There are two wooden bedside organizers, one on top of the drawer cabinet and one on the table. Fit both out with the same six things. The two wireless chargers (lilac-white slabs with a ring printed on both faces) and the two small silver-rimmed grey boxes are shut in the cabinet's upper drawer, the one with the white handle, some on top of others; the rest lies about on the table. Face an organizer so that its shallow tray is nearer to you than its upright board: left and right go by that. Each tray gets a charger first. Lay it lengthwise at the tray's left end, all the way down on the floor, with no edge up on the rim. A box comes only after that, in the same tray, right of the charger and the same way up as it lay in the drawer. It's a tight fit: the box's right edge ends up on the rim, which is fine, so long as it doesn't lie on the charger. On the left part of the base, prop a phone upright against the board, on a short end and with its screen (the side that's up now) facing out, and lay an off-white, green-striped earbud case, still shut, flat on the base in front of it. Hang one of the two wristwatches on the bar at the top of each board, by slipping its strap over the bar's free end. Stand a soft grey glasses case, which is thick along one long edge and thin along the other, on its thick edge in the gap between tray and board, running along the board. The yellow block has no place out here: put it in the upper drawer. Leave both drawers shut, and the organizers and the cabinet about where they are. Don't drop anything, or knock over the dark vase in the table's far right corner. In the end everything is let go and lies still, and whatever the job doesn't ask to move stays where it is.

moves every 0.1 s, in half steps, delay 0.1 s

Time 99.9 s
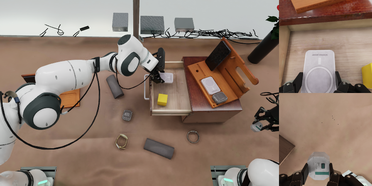C563 R660718313478596484568504427044e633585234 L542715384562578494493499400066e415640308

R472414491498486490490 L502498504
R470412491498484490490
R464404493496482490490
R474418491498486490490
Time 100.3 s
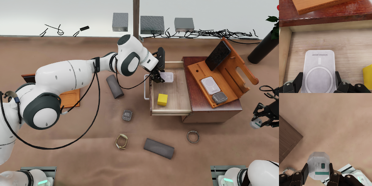C563 R653708315480596483575504434044e631587226 L542715384563578495493499400066e415640308

R472416495498488490490
R468414495498486492490
R462408499498486492490 L504498502
R470420497498490494490 L504498502
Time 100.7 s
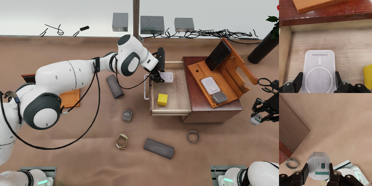C563 R647698317483597481582502442044e630588222 L542715384562578495493499400066e415640308

R466420501500490494490
R462418501498488494490
R454410505498486494490
R464422501498490494490
